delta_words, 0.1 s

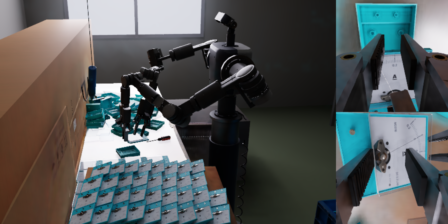R -166 763 1741, -30 90 -32, -85 -40 -35, 35. L -235 770 1699, -6 99 11, -43 -12 90, 18. Camera 875, 0 34 94, 100 0 0

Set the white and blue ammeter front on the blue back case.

R left 5 up 3 near 1 tipaway 0 close 1 L left 4 up 4 near 2 tipaway 0 close 1
